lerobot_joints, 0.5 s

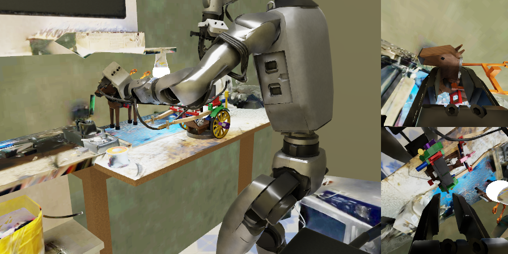R joints -145 -41 116 -8 52 0 57, 234 16 225, 0 15 -99, 51 85 13, 19. L joints -30 56 -28 10 -90 -9 13, 413 232 135, 99 -6 -16, 3 -85 52, 33. Camera -363 749 302, 64 -71 -29, -74 -67 0
{"right_j1.pos": -145.3, "right_j2.pos": -41.0, "right_j3.pos": 115.6, "right_j4.pos": -7.8, "right_j5.pos": 51.7, "right_j6.pos": -0.1, "right_j7.pos": 56.9, "right_grip.pos": 23, "left_j1.pos": -30.4, "left_j2.pos": 56.4, "left_j3.pos": -27.9, "left_j4.pos": 10.2, "left_j5.pos": -89.6, "left_j6.pos": -9.3, "left_j7.pos": 12.6, "left_grip.pos": 40}

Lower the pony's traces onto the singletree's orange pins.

{"right_j1.pos": -145.9, "right_j2.pos": -38.1, "right_j3.pos": 114.0, "right_j4.pos": -8.3, "right_j5.pos": 57.1, "right_j6.pos": 6.6, "right_j7.pos": 51.7, "right_grip.pos": 25, "left_j1.pos": -21.0, "left_j2.pos": 62.3, "left_j3.pos": -23.2, "left_j4.pos": 3.9, "left_j5.pos": -91.7, "left_j6.pos": -13.6, "left_j7.pos": 8.0, "left_grip.pos": 0}
